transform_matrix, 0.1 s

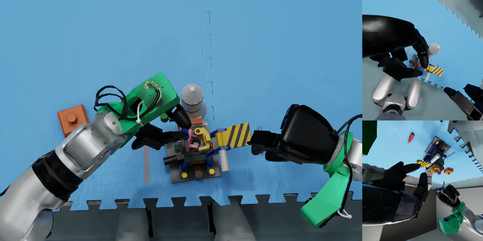R 269 -125 199, 13 47 -87, 27 83 49, 17, tips -2 70 133, -2 95 131, -43 38 56. L 302 8 230, -44 -72 -54, -88 24 40, 11, tips 11 -79 130, 11 -93 131, -37 -38 67. Camera 79 29 1040, 29 -2 -96, -7 -100 0
right matrix: -0.954 0.270 0.133 0.269 0.301 0.829 0.471 -0.125 0.017 0.489 -0.872 0.199; gripper: 0.017; thumb: -0.002 0.070 0.133; index: -0.002 0.095 0.131; middle: -0.043 0.038 0.056
left matrix: 0.161 -0.885 -0.438 0.302 -0.653 0.237 -0.719 0.008 0.740 0.401 -0.540 0.230; gripper: 0.011; thumb: 0.011 -0.079 0.130; index: 0.011 -0.093 0.131; middle: -0.037 -0.038 0.067

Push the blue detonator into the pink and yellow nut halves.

right matrix: -0.896 0.442 0.038 0.275 0.416 0.809 0.415 -0.156 0.152 0.388 -0.909 0.196; gripper: 0.025; thumb: -0.002 0.071 0.133; index: -0.002 0.094 0.131
left matrix: 0.140 -0.954 -0.267 0.308 -0.685 0.101 -0.721 -0.001 0.715 0.284 -0.639 0.229; gripper: 0.000
